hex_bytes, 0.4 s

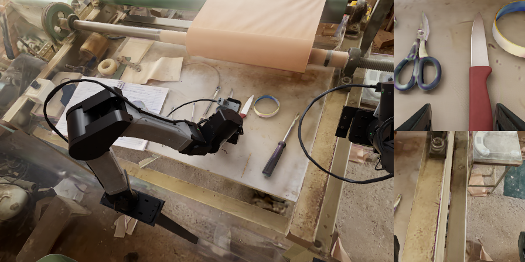R 289 504 292, 27 68 68, 93 -1 -37, 98. L -25 665 443, 31 60 74, 90 7 -43, 53. Camera 700, -18 83 53, 98 21 0

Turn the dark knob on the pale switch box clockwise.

800800800800800800000A1D3B95E99E181863B746
